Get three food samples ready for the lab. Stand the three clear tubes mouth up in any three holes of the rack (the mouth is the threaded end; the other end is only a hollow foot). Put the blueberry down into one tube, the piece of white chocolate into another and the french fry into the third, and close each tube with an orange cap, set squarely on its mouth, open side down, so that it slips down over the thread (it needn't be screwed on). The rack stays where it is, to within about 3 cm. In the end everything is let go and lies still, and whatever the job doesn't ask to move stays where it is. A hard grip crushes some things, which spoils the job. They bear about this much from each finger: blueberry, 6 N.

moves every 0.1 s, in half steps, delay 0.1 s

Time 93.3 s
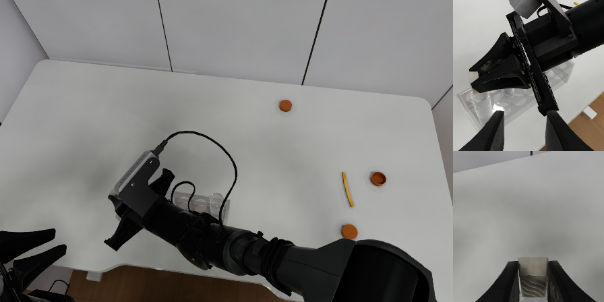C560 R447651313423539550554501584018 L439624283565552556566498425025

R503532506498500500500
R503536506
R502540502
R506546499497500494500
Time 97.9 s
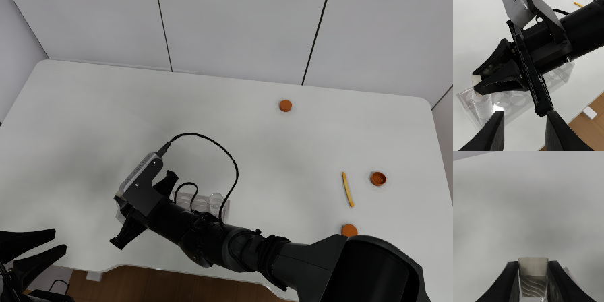C560 R448655314424542550555501583018 L439624283565552556566498425025

R498494498
R498494498
R498494500
R498494500
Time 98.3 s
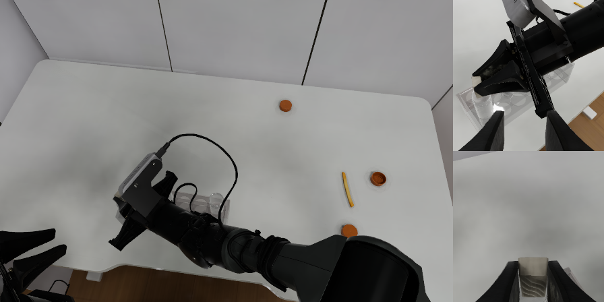C560 R448655314424542549555501584018 L439624283565552556566498425025

R500496500
hold
hold
hold
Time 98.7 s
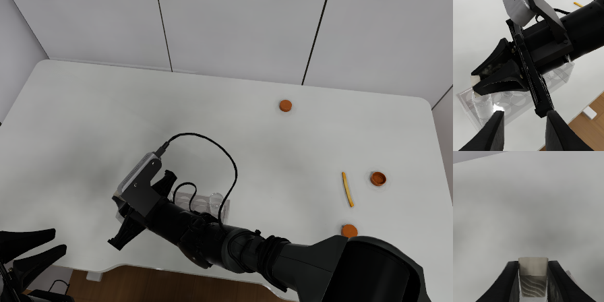C560 R447654314424542550555501584018 L439624283565552556566498425025

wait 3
R500500498
hold
R500502496500500502500
hold
R500506498
R502512498
